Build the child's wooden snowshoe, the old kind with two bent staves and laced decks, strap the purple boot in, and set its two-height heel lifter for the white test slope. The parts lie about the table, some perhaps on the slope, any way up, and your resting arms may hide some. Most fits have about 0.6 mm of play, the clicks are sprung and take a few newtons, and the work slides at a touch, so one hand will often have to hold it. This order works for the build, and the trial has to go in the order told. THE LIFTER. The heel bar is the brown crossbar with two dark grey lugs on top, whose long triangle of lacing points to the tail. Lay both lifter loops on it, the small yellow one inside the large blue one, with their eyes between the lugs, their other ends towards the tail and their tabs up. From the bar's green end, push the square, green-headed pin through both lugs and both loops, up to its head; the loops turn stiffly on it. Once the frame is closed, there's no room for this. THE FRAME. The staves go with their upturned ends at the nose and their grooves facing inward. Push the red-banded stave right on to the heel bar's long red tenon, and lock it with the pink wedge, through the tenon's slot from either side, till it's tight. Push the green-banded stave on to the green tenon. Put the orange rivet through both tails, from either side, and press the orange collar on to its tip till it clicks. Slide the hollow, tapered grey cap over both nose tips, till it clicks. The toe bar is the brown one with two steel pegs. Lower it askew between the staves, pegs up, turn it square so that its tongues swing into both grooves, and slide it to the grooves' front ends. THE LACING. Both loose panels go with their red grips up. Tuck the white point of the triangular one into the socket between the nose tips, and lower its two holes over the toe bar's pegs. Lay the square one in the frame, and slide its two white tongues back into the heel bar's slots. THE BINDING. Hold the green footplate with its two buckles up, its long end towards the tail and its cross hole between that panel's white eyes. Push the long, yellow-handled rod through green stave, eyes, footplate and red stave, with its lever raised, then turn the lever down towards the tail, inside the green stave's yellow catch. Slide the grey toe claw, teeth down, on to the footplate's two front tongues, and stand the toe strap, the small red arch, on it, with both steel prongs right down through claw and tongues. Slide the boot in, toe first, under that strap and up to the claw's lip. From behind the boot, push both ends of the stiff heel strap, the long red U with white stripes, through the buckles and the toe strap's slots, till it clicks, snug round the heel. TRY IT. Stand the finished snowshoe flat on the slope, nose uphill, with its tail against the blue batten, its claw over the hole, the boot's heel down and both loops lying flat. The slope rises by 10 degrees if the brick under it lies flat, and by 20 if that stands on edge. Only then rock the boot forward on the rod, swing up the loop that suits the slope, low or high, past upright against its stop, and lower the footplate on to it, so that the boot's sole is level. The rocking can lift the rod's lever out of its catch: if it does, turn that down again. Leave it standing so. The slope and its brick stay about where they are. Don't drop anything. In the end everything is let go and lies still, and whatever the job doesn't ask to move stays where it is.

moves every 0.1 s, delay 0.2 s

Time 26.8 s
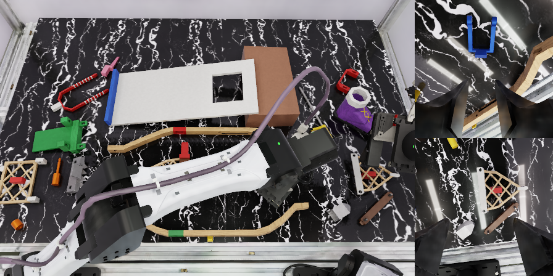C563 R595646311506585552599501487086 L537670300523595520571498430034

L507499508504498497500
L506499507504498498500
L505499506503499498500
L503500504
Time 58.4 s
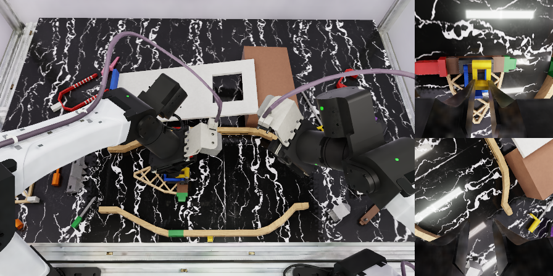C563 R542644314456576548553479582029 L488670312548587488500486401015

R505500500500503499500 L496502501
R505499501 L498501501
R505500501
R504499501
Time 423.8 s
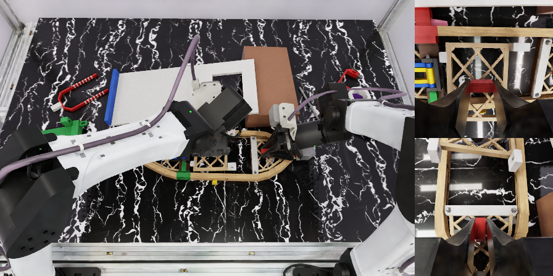C563 R537674326412548500501501600013 L508670328514586549599484499028

R500501499 L500504499
L499504499
L499504499
L499504499
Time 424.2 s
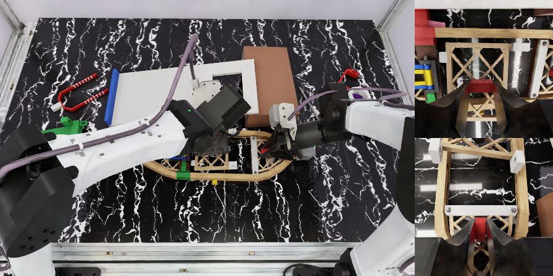C563 R537674326412548500501501600013 L508670329515586548599483499028

L499504499
L499503499
L499503499
L499503499
L499503500
L499502500
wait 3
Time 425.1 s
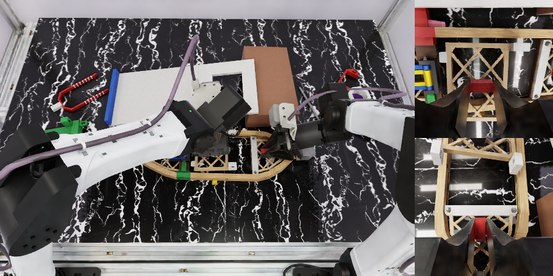C563 R537674326412548500501501600013 L508671328514587548599484499028

hold
L498498501504499500490
L498498501509498499490
L498502502508498499490
L502500503508498498490
L502493505507498497490
L502492505505498497490
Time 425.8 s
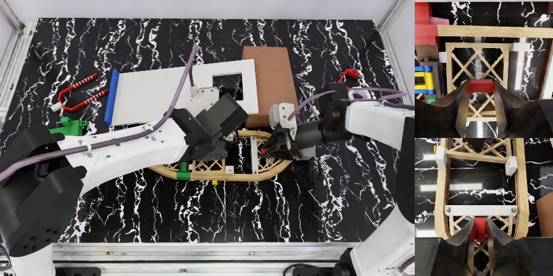C563 R537674326412548500501501600013 L507675328512586550599486500028

L502492507504498497490
L502492510504499498490
L502495508510499498490
L503498505515499498490
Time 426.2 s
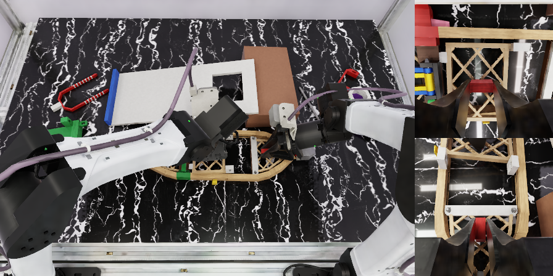C563 R537674326412548500501501600013 L507675328513585552599485500028

L504502503514499501490
L503504503511499505490
L503508502506500508490
L504511502504500509490
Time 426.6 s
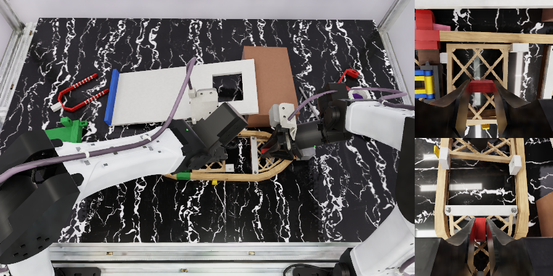C563 R537674326412548500501501600013 L507674329512579560599486499028

L504514501502500510490
L503513500502500510490
L502507500501500508490
L502506500500500505490
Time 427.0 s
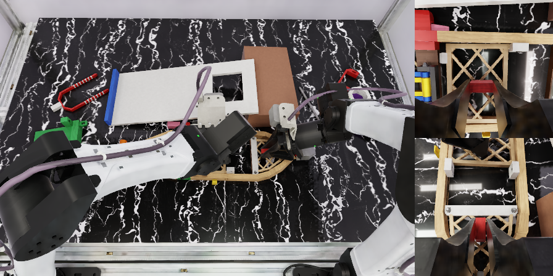C563 R537674326412548500501501600013 L508678329505578563600495499028

L501504500
L501504500
L501504500
L501504500
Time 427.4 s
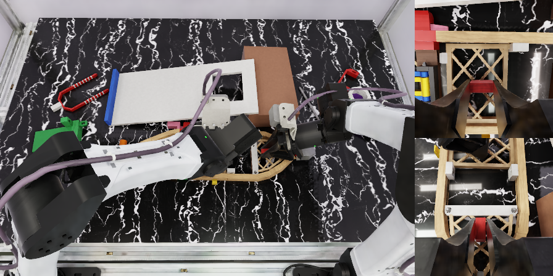C563 R537674326412548500501501600013 L508678329502577563600498499028

L501504500
L501504500
L501504500
L501499500
L500495500
L499491500
L499487500
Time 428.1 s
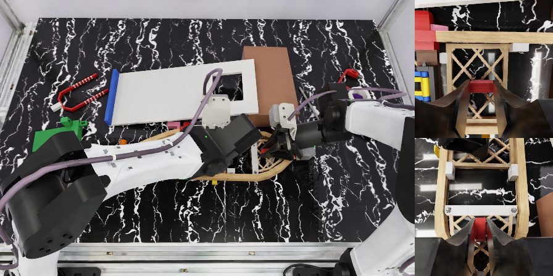C563 R537674326412548500501500600013 L508678329502578563600499499028

L499487500
L500488500
L500489500
L500489500
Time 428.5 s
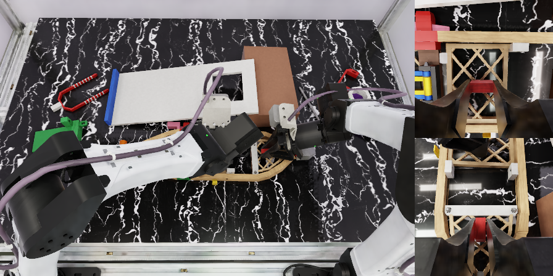C563 R537674326413548500500500600013 L508678329501578563600500499028

L500489501
L500489501
L501490501
L501491500
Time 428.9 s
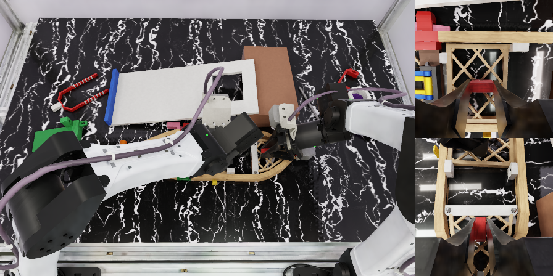C563 R537674326413548500500500600013 L507677329501578562600500499028

L501492500
L501493501
L501493501
L501494501
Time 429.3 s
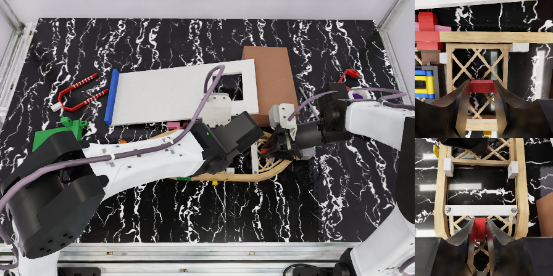C563 R537674326413548500500500600013 L507677329500578562600501499028

L502496501
L503498501
L503501501
L502501501
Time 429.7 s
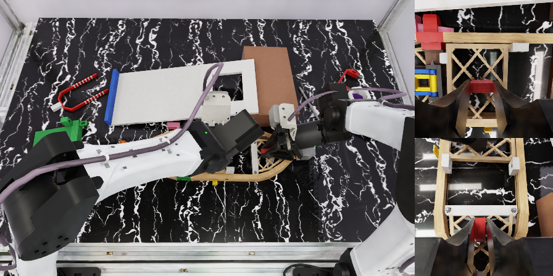C563 R537674326413548500500500600013 L507675329501578563600500499028

L502501501
L502501501
L503501501
L502501501
L502501501
L502501501
L502501500
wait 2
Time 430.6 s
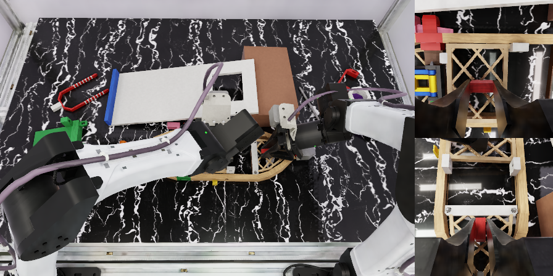C563 R537674326413548500500500600013 L507674329501578563600499499028

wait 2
L500498499499500496490
L500493499498500491490
L500489499497500487490
L498486497496500485490
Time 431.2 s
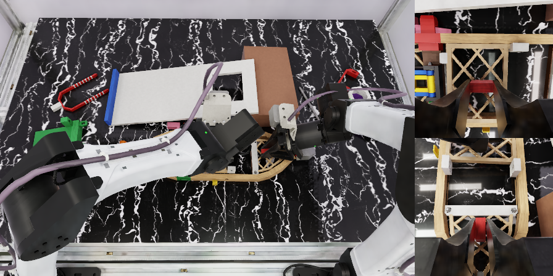C563 R537674326413548500500500600013 L509674329504578563600497498028

L497488499497499488490
L497494498498499493490
L498501497498500497490
L496506495
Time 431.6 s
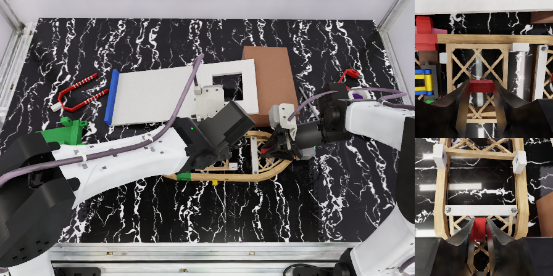C563 R537674326413549500500500600013 L509669329514578561599484498028

L495506495
L494506496
L494504497
L497500499
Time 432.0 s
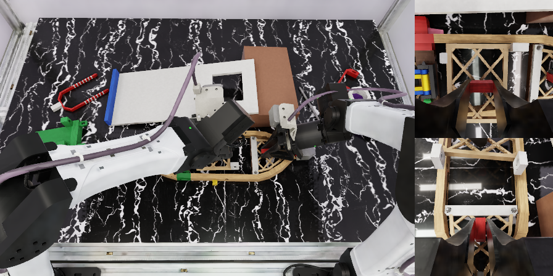C563 R537674326413549500500500600013 L509671328514579560599484498028

L499497501
L500496502
L499498501
L499500501
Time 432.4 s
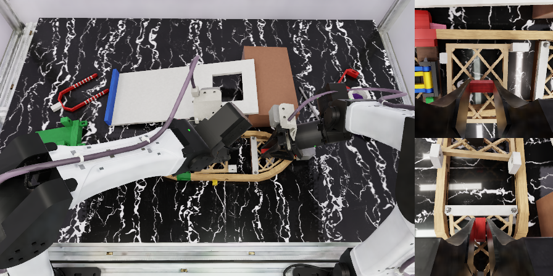C563 R537674326413549500500500600013 L508671328514579559599484498028

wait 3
L499503500500499500490
L499505501
L499506501
L499507501
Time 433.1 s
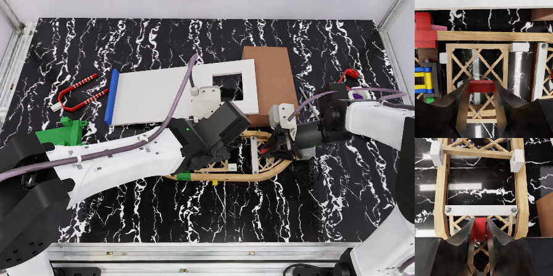C563 R537674326413549500500500600013 L508671328514579560599483498028

L500505503500499500490
L500504505
L500502507501498500490
L501502508
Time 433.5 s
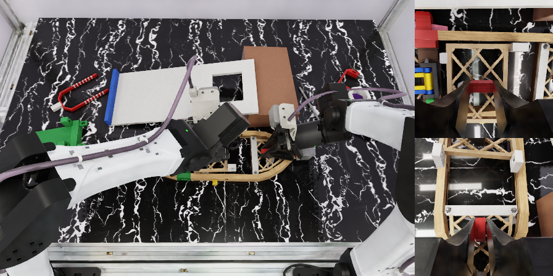C563 R537674326413549500500500600013 L508671328514579560599483499028

L502502507
L503502505
L503502505
L503502504
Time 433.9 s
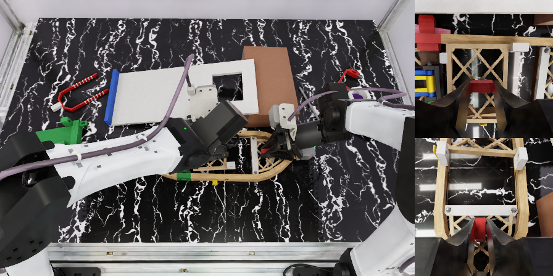C563 R537674326413549500500500600013 L507671330514579560598482500028

L503502504
L503503504
L503502504
L503502504
L503502503
L501502502
hold
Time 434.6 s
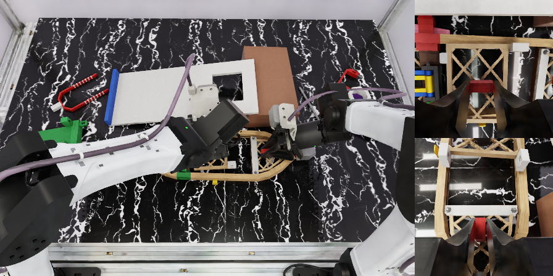C563 R537674326413549500500500600013 L508672330514579560598482500028

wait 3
L500503502500502501490
L500505502500504501490
L500506501501504501490
L500506501502504500490
L500506501505503500490
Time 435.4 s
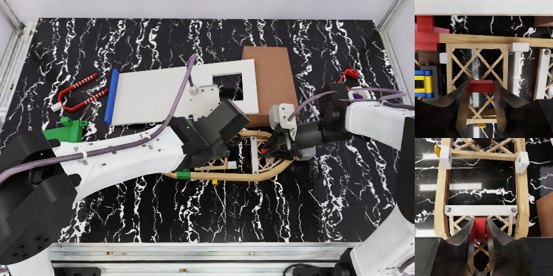C563 R537674326413549500500500600013 L508673330514579560599483499028

L500506500507502499490
L500506499509501499490
L499504500511501500490
L498501501510500500490
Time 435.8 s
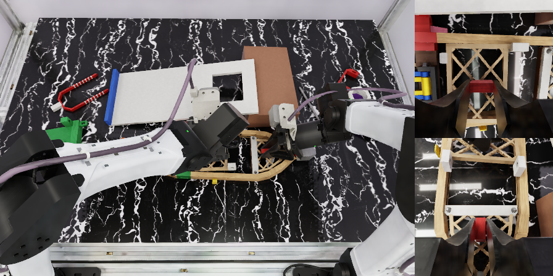C563 R537674326413549500500500600013 L508675330515577561598482498028

L497498502508499500490
L497496502506499500490
L497495502505499500490
L497495501504500500490
